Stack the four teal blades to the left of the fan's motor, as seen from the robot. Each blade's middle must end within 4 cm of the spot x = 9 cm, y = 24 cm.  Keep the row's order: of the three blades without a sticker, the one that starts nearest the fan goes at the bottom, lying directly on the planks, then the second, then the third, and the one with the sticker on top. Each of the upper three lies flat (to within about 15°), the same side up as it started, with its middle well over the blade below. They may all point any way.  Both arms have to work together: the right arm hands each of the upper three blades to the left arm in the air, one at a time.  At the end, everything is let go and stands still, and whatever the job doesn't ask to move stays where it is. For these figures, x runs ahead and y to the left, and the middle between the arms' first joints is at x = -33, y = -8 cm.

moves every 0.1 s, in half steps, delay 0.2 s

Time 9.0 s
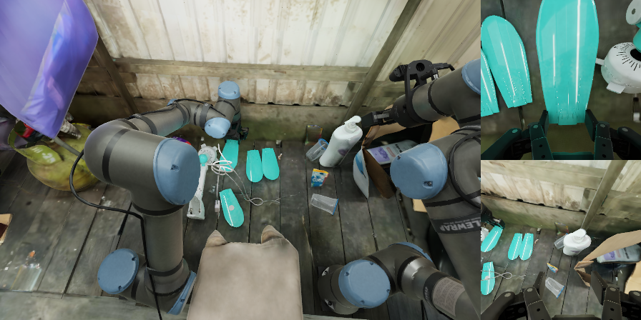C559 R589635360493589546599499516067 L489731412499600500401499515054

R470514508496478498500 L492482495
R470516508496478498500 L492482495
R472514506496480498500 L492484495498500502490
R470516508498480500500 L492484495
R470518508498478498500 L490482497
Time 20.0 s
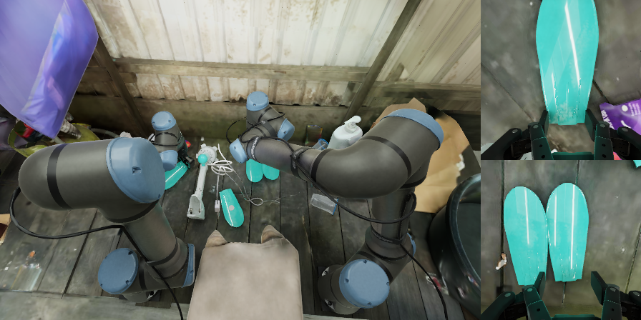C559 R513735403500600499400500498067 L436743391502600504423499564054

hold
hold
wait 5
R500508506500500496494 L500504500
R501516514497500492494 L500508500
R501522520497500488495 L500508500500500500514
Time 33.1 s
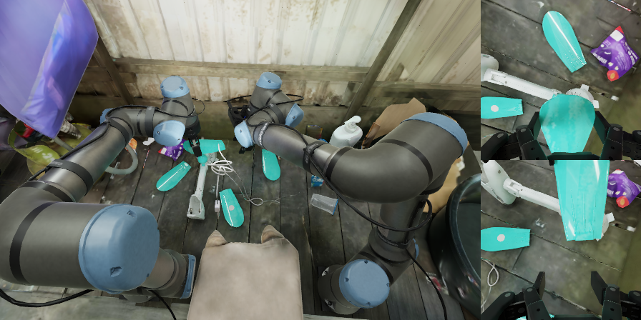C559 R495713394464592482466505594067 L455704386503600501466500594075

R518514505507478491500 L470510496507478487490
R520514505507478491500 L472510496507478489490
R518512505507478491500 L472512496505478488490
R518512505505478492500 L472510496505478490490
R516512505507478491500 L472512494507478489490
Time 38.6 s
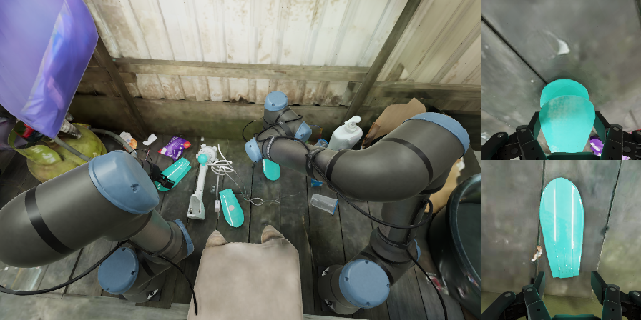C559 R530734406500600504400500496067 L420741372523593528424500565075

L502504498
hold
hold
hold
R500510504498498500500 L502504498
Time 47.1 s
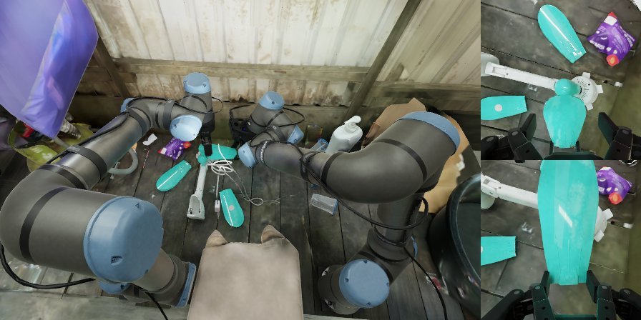C559 R491723392455589492479498598054 L465704387495600499479500598087

R490468501
R490468501
R490468499
R494480498
R496490498
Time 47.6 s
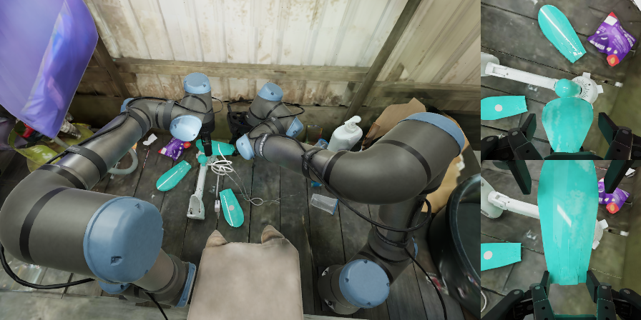C559 R489716393454588488478501597054 L465704387495600499479500598087

hold
hold
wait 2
L500500500500500500460
L500500500500500500460
L500500500500500500460
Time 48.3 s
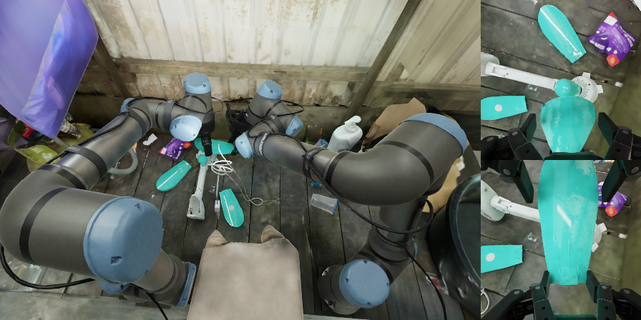C559 R488714393454588489478501597054 L465704387495600499479500598086

L500500500500500500460
L500500500500500500460
L500500500500500500460
hold
hold
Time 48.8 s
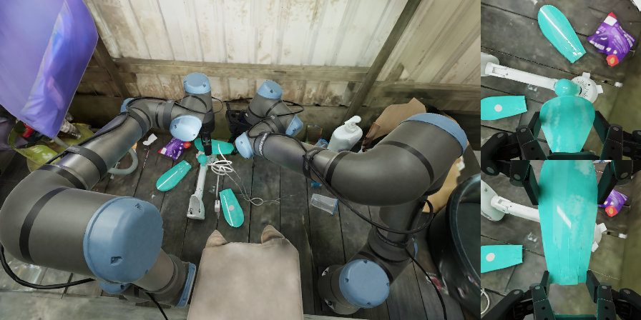C559 R488714393454588489478501597054 L465704387495600499479500598075

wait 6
R500500500500500500530
R500500500500500500530
R500500500500500500530
R502502500498500500519
R502502500498500500505
hold
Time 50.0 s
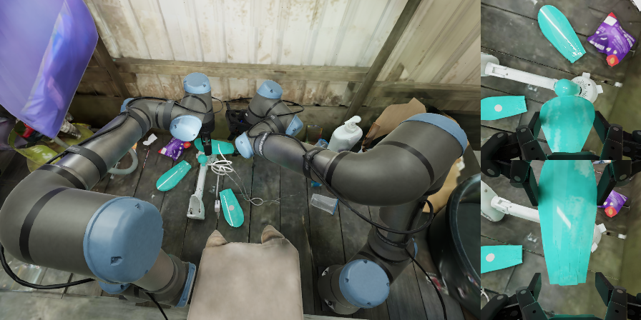C559 R488714393454588489478501597083 L465704387495600499479500598075

R502504502
R502504502
hold
hold
hold
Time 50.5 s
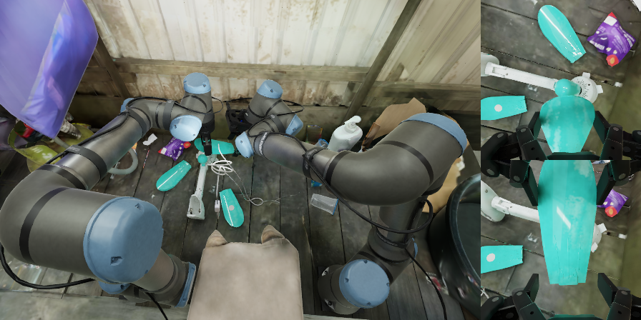C559 R488714393454588488478502597083 L465704387495600499479500598075

hold
R510500497 L492498499
R522502492500502500500 L482498497500498498490
R529504486500504500500 L474498496502494496490
R527502484500508502500 L474498496502490494490
R523502480500508502500 L476500496502488494490
R523500478500508502500 L476500498501488492490
R520500477500508500500 L474502498503486492490
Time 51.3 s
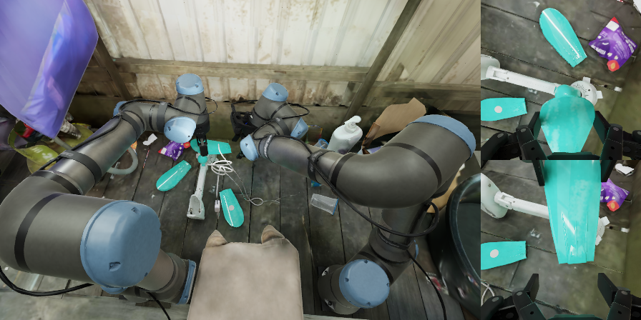C559 R493715391453588489481502598083 L461703386497600499475500597075

R522502476500508500500 L474502498503486492490
R520504477500508502500 L474504498503484492490
R518504475500508502500 L476504498503484492490
R518502475500508502500 L476506498505484490490
R518502475500508502500 L476506498505484490490
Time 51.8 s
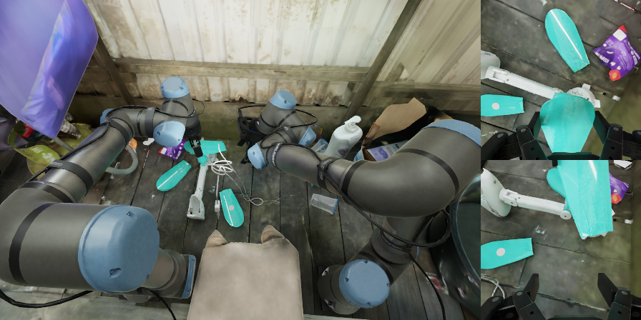C559 R497716385452587492487502599083 L456704385504600501465500594075

R516502473500506502500 L474506500505482490490
R516504473500506502500 L474506500505482492490
R516504473500506500500 L474506498505482492490
R516504473500508502500 L476506498505482492490
R514502473500506502500 L476506498505482490490
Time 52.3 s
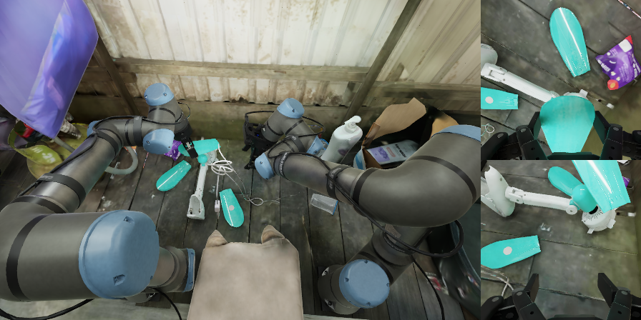C559 R502717380450587494492502600083 L450706385511599506453500588075

R514504471500506502500 L476508500505482490490
R514504471500506500500 L474508500507482489490
R514504471500506500500 L476508500507482491490
R512502471500506502500 L476508498507482491490
R512504471 L476508498505484492490
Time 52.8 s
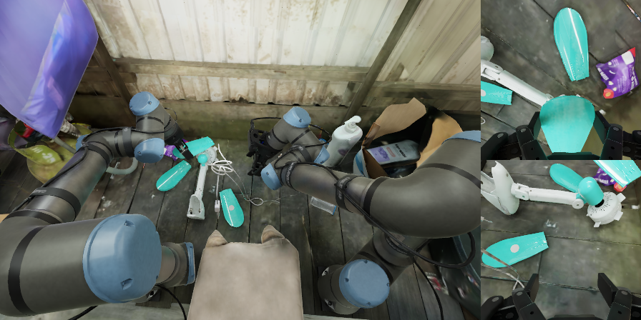C559 R505719374450586497497502600083 L445707384517598512441500581075

R512504471502504502500 L476508498506484494490
R512504471 L476510498506486494490
R510504469500504500500 L478512496506486496490
R508504469 L476512496506488494490
R508504469500504502500 L478512496506488496490
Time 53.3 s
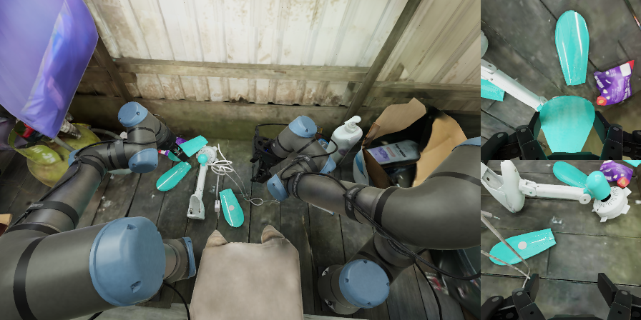C559 R508720368449586499501502600083 L440710383521596519432500573075

R508504469 L478512496506490496490
R508506467500504502500 L480514495504492498490
R506506468500504500500 L480514495504492498490
R504506468500506500500 L482516495504494498490
R502506470 L481518493504494498490
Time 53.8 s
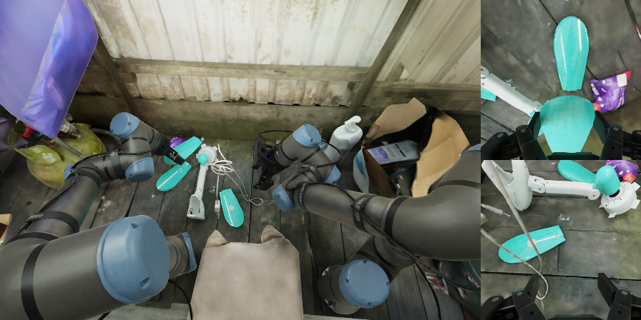C559 R510721361448585500503502600083 L435713382522594524426500567075

R502506470500506502500 L483518493
R502506468500506502500 L483518491502496498490
R500506468500508502500 L483518493
R498506468500508502500 L483518491502496498490
R496506470500512502500 L485518493
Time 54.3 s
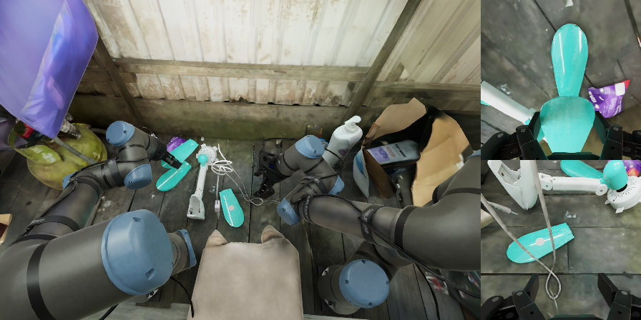C559 R511723354448585502508503600083 L431717380523594527424500565075

R494506468500514502500 L485520491502498498490
R492508470502518502500 L485520493
R492508470502522502500 L485522491
R490508473502526502500 L487522491502500500490
R488508473500528502500 L487522491
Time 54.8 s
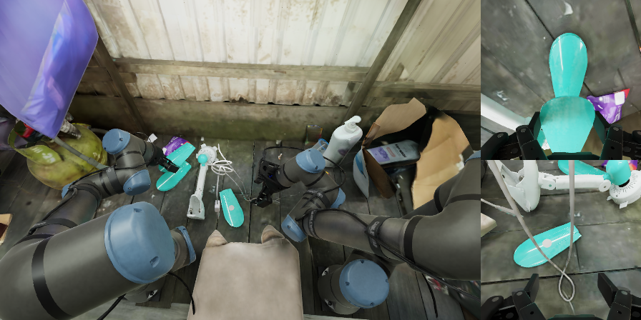C559 R509725347447584508519502598083 L428721378524593529423500564075

R486508473500530502500 L487522491
R484508475500532504500 L487522491
R482508475502536504500 L487522491502500498490
R482510477502538504500 L487522491
R482510477502538502500 L487522491
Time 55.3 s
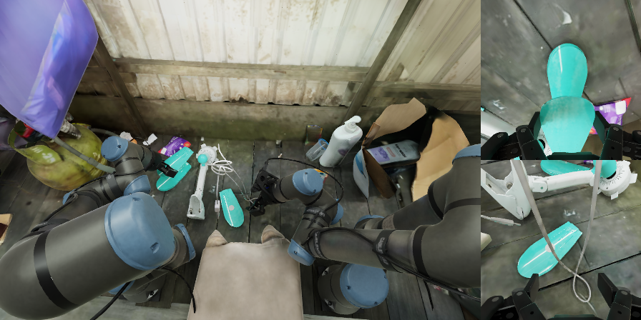C559 R506727341449583522544502590083 L425726376524592530423499564075

R482510479502538504500 L489522491
R480508477502536504500 L489522491
R480508479502534504500 L489522493500502498490
R487506487502522502500 L492514495
R489506489502522502500 L494514496
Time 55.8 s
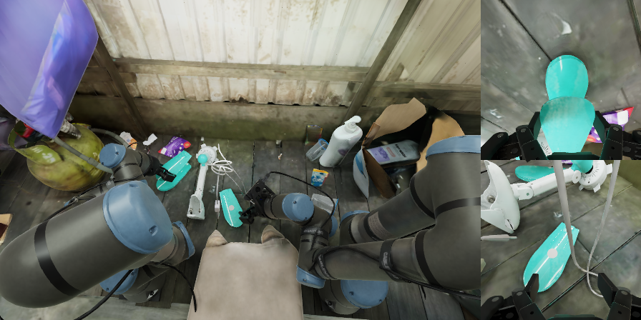C559 R502729337456582537566502575083 L423730374525592530423500564075

R491506487502522502500 L496514494
R489508485502526502500 L494516494
R489506489502522502500 L494514494
R489506491500520500500 L494514496
R487504489500518500500 L496514496
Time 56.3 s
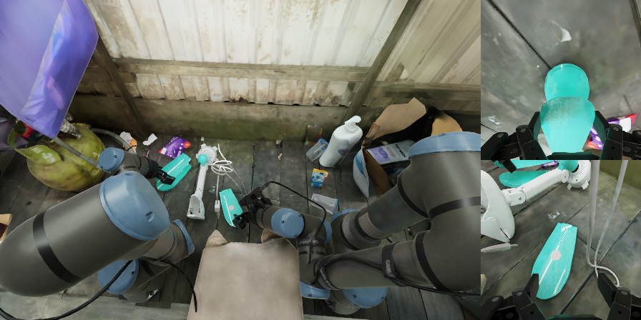C559 R500731334462581546579502562083 L422734373526592530424500565075

R489502491502516502500 L496512498
R489502491502514502500 L496510498
R491502493502512502500 L496510498
R491504493500512500500 L496510496500502500490
R491502493500510502500 L498508498
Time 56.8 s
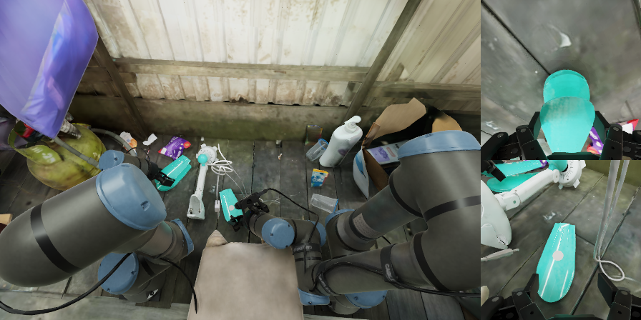C559 R497732332468580551586502551083 L421736372525592530424500565075

R492502495500510500500 L498508498
R494502494502508500500 L498508498
R496502496502506500500 L498506498
R496502494500506502500 L498504500
R496502496 L498504500
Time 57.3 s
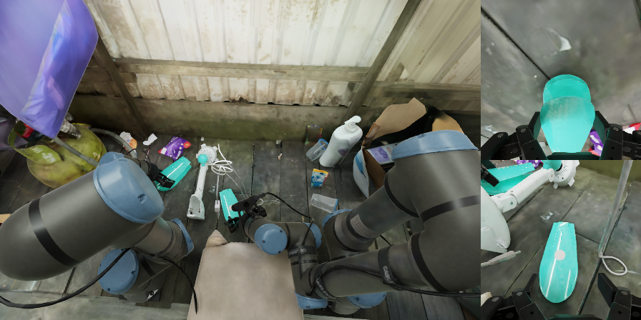C559 R496732331472580554590501544083 L421738372526592530424500565075

R496500496500506500500 L498506500
R496500496 L498506500
R494500494502506500500 L498506500
R494500494 L498506500
R496502496500506502500 L498506498
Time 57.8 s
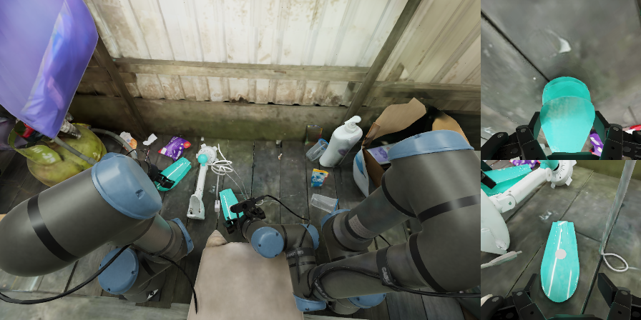C559 R495733330475579555592502540083 L420739372526592530424500565075

R496502496 L500504500
R496502496500506500500 L500504500
R494500496 L500504500
R496500496502506500500 L498506500
R496500496 L498504500
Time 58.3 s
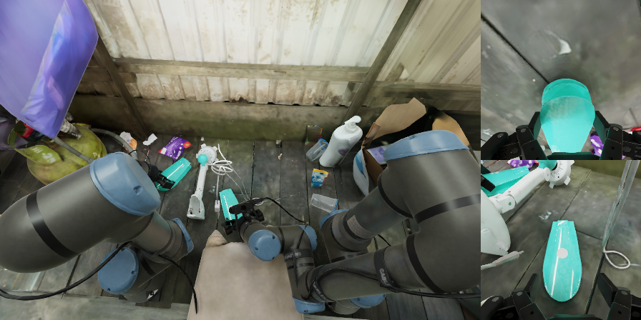C559 R494733329476579556593502537083 L420740372526592530424500565075

hold
hold
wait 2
R496506506 L500504500
R495514512 L500508500
R493520517 L500512500
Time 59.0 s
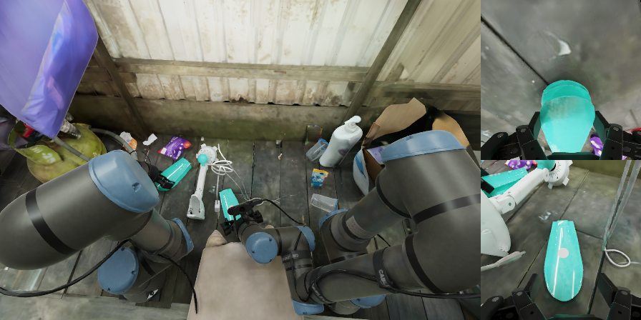C559 R494733329477579557594502535083 L420740372526592530424500565075

R493522515 L500512500
R491522515 L500508500502500500514
R491522515 L500504500502500500512
R493522515 L500500498500500500512
R491522513500502500500 L500500498500500500507
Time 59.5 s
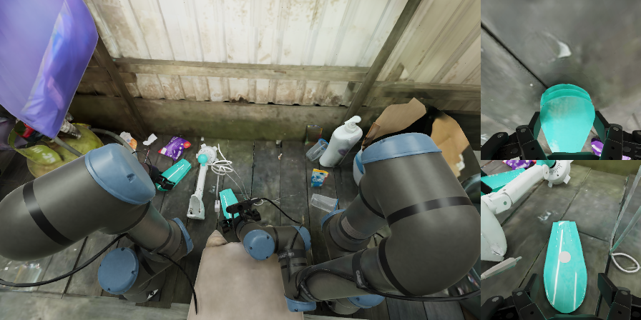C559 R492738332477579557594502535083 L420742372526592530424500565078

R493524513 L502494500
R493524511 L502488502
R497522510 L508480501
R497518508 L510474503
R498514506 L516472505498502500500
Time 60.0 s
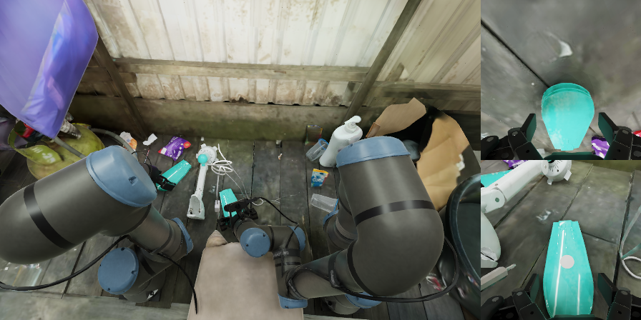C559 R490742335477578558594502534083 L420741371526592531424500565087

R500512504 L519474507
R502510502 L523476506
R502508500 L523476506500502502500
R504506500 L523478506
R504504500 L523478506498502502500
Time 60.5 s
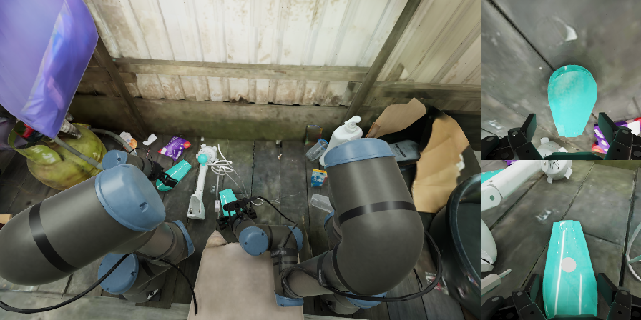C559 R489744336477578558594502534083 L424736373526592530425500566087

R504504500500500498483 L525480506498502502500
R504502498500500498483 L525480506498504502500
R502502498500500498483 L526482506498504502500
R502502498498500500491 L525480506498504502500
R502502498498500500491 L526480506498506502500
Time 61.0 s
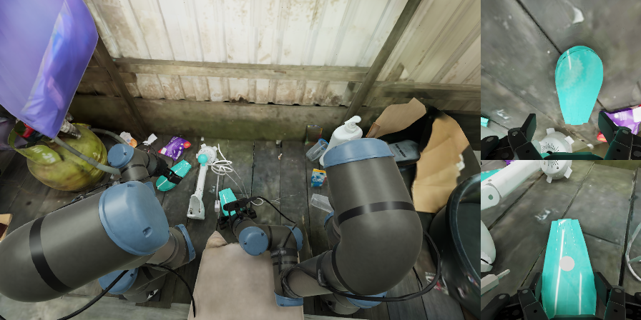C559 R489744336478578558594502534075 L430731374526592528426500568087

R502502498498500500491 L525480506498508502500
R506496498 L527482508498508502500
R506490494500496498490 L525482508498508504500
R506490494 L516488505498506502500
R505488492500492500490 L516488505496508502500
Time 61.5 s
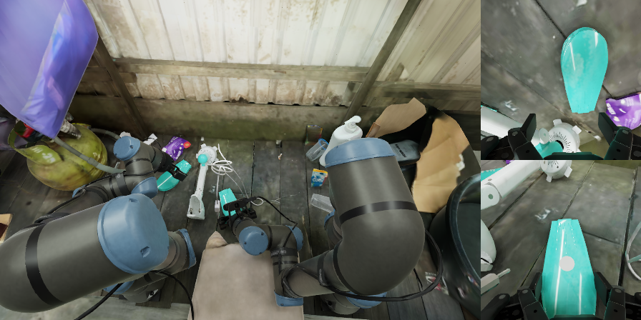C559 R489744336478579558594502534075 L436727376525593526430499572087

R507484489498490500490 L520486505496512502500
R509478485498484500490 L527482508496518504500
R509478485496482500490 L525484508496520504500
R511480487498482500490 L525484510496522506500
R511478487496482498490 L525482508496524506500
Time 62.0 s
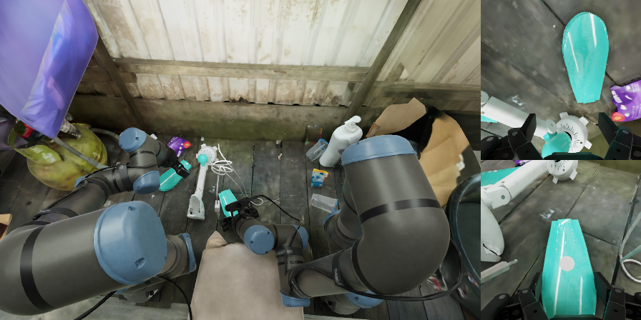C559 R490741334474579555591502541075 L440724377526594521437500578087

R513478487498480498490 L525482508496524506500
R513478487496478498490 L525482508494524506500
R509488491498486500490 L517490507496514504500
R506496498 L508496503498506502500
R502500500
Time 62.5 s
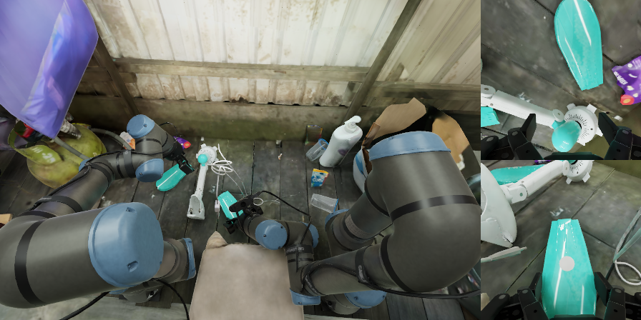C559 R493735331466581548583502555075 L446720379524596513453500588087

hold
hold
hold
hold
R506492494498496500490
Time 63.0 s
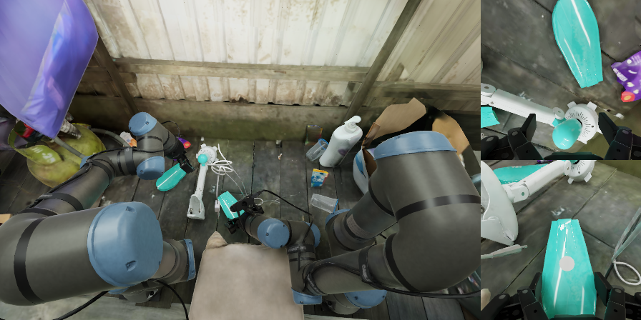C559 R493736331466581548583503555075 L446720379524596513453500588087

R511482489496492498490 L502498500
R517476485494488498490
R517476487494490498490 L504496502
R517476487494488498490 L502496502
R517476487494486496490 L504496502
R519476487494482496490 L502496502500502500500
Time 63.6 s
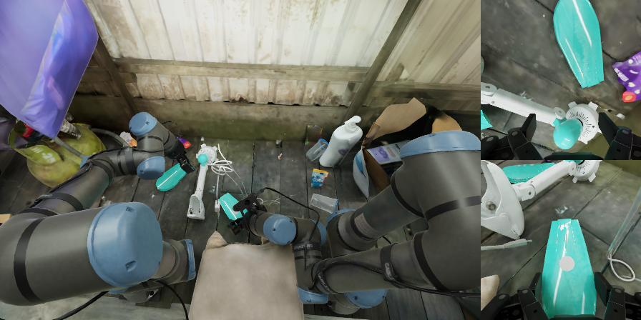C559 R496731328463583543580504560075 L447720379524596513452500588087

R517476487494482496490 L502496502
R517476487494482498460 L502496504
R519476489496480498460 L504498504
R521478488496480498460 L504496504500502502500
R500500500500500500460 L500500500500500500500
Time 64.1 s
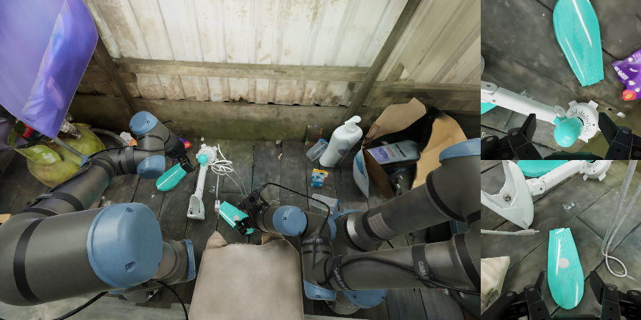C559 R500725325459585533570506572048 L448720379524596513453500588087

R500500500500500500469 L500500500
R496502502502502500476
R506494498500494500491
hold
hold
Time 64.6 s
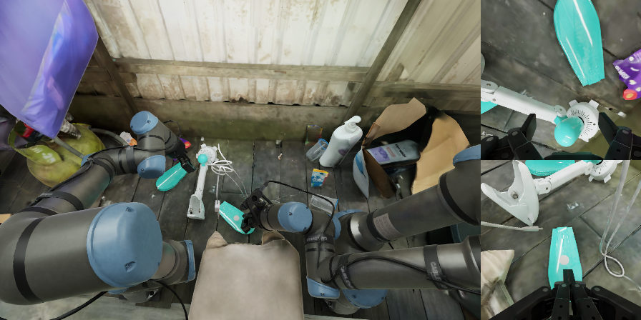C559 R501724324459586531567506574001 L448720379524596513453500588087

hold
hold
L505494492500500500478
L509490481500500500478
L514488473500500500480
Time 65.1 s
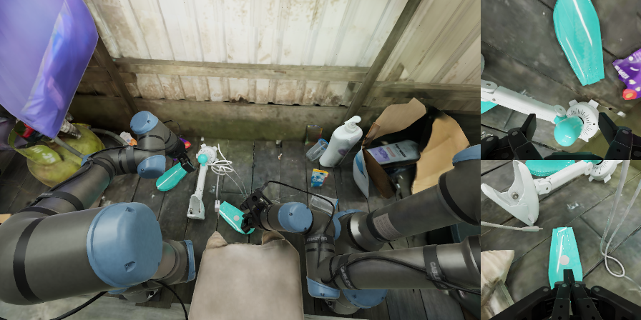C559 R501724324458585531567506574000 L448719379524596513453500588087

L514490473
L516490473
L516490473
L518492473500502500500
L518494475
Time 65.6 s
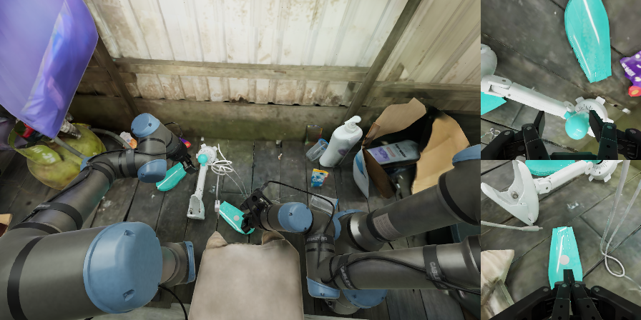C559 R501724324458585531567506574001 L451717375525596513453500588066

L520496475498504502500
L522496474
L522498476498506502500
L523498480
L525504480500508500500
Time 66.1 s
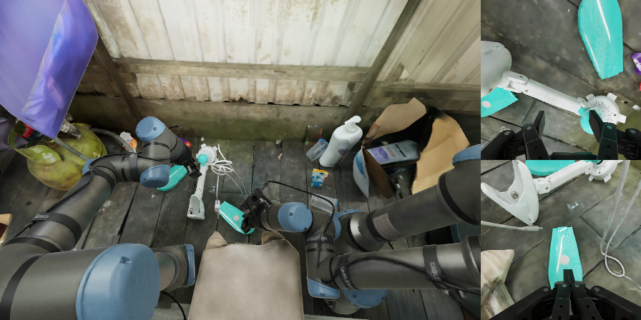C559 R501724324458585531567506574000 L456715369524596512455500589066

L527506480498508500500
L527508484498512500500
L527508484498512500500
L525510486500514500500
L527512486500514500500
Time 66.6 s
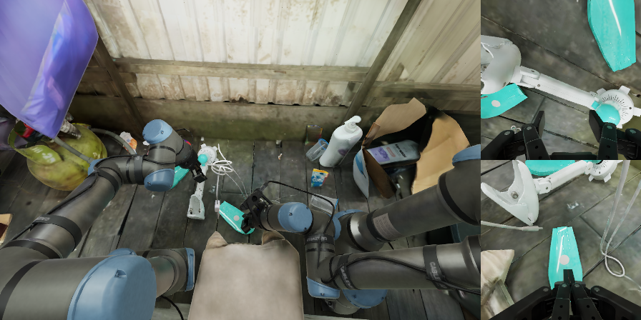C559 R501724324458585531567506574000 L461716365525596510461501592066

L527516486498518500500
L525516484498518502500
L523516486498522500500
L523516484500524500500
L521520486498526500500
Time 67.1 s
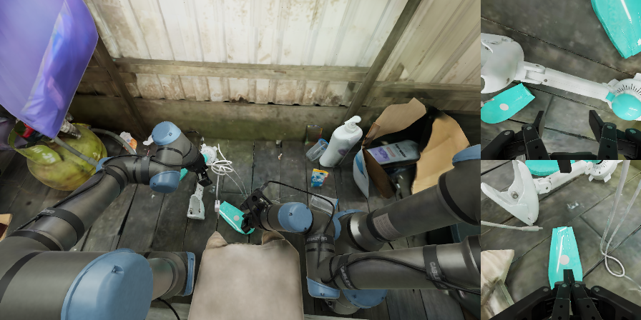C559 R501724324458585531567506574000 L467719362525597506473501596066

L521520484500528500500
L519522485498528500500
L519520485500530500500
L519522483498530500500
L517522485498532500500
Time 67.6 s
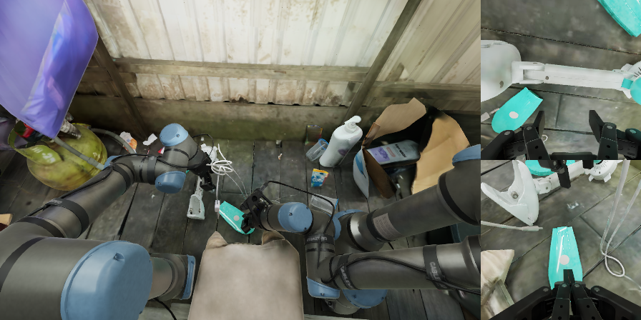C559 R501724324458585531567506574000 L472723359526597500494502600066

L517522485498532500500
L515522485498530500500
L509516489500520500500
L507514491500518500500
L509514491500520500500
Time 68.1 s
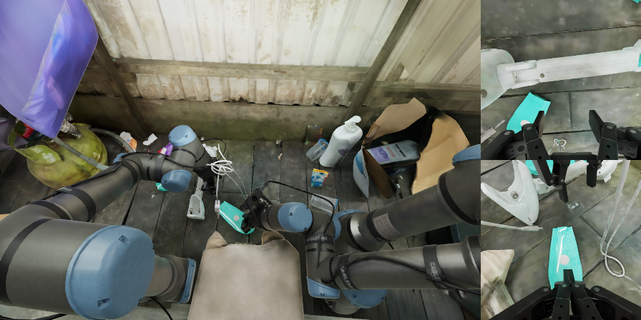C559 R501724324458585531567506574001 L476728356525596493517503598066

L509516487498522500500
L507514489498520500500
L507514491498518500500
L507514491498520500500
L505512492500518500500
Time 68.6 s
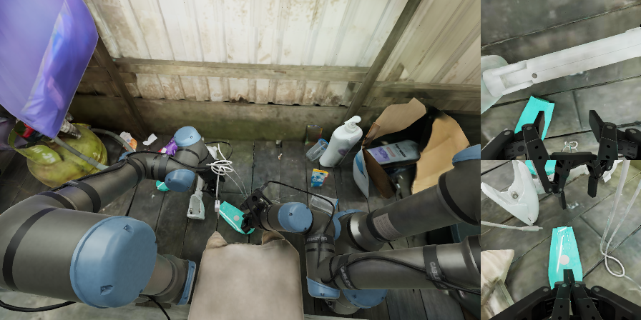C559 R501724324458585531567506574001 L478731354524596489532503595066

L503510492500516500500
L504510494500514500500
L504512494498514500500
L504508496498512500500
L504508494498510500500
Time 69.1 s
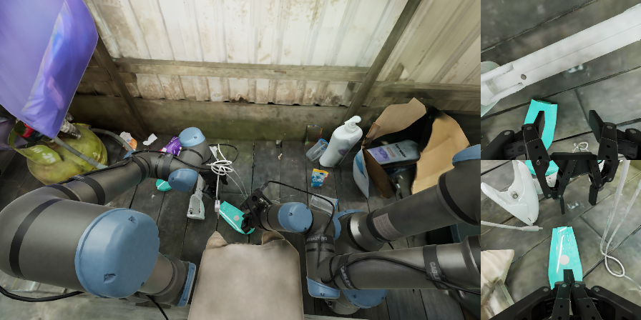C559 R501724324458585531567506574001 L479733353523596486544503590066

L504506494500510500500
L502506496500508500500
L502506496500508500500
L500506496498508500500
L502506496498508500500
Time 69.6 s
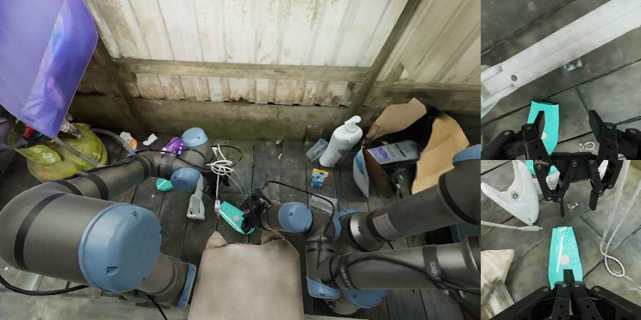C559 R501724324458585531567506574001 L480734352522596483550503586066

L502504498500508500500
L502506496500508500500
L500504496500508500500
L500506496498508500500
L502504498500508500500
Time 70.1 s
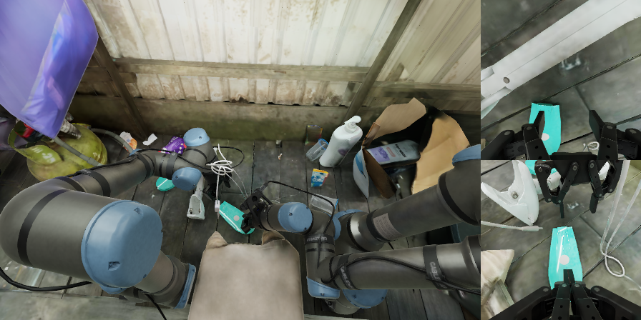C559 R501724324458585531567506574001 L481736351521596481556504583066

L502506498500508500500
L502506496500508500500
L502506496498508500500
L500504496
L500502498
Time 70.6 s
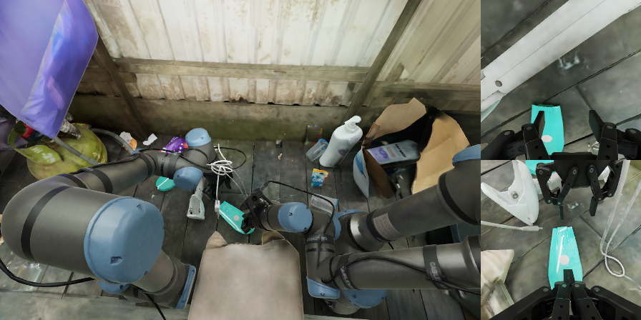C559 R501724324458585531567506574001 L481736350520596480560504580066

hold
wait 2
L497504492502498504500
L497508486506496506500
L495512480509494507500
L497510482507492508500
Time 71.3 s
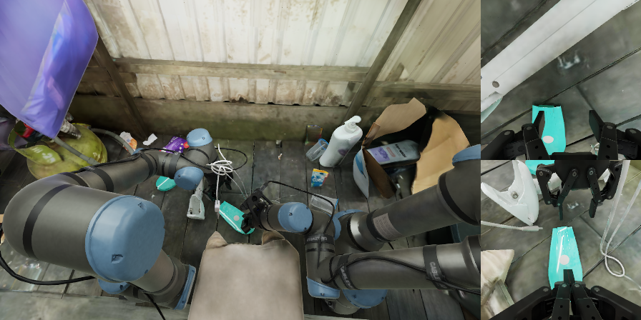C559 R501724324458585531567506574001 L481738349518596481561504579066

L495510482507492508500
L497510482506492506500
L497506488504496504500
L497506490502500504500
L495506490502502504500
